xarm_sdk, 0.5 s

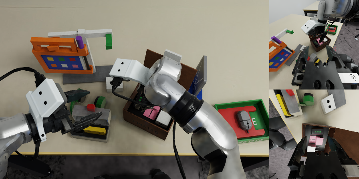R 350 -37 105, 13 26 -96, 93 -37 3, 65. L 281 82 218, 49 -81 -33, -85 -52 0, 55. Camera 78 -9 677, 46 -1 -89, -1 -100 0
right.set_servo_cartesian([349.9, -37.1, 105.0, 178.3, -16.5, 69.0])
right.set_gripper_position(672)
left.set_servo_cartesian([281.2, 82.4, 218.2, -179.9, -70.8, -58.6])
left.set_gripper_position(574)

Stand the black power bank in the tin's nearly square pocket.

right.set_servo_cartesian([353.4, -40.2, 93.7, 180.4, -15.7, 66.2])
right.set_gripper_position(682)
left.set_servo_cartesian([280.7, 81.9, 217.6, -180.3, -70.8, -58.4])
left.set_gripper_position(585)
